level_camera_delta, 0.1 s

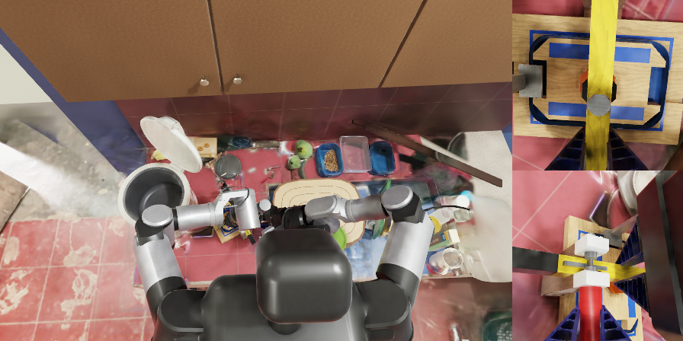R -10 1188 318, -77 64 5, -41 -55 73, 18. L -75 1216 349, -16 96 23, 84 1 55, 17. Camera 1307, -1 91 41, 100 1 0

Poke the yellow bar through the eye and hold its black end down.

R500500500500500500482 L506501500500501498483
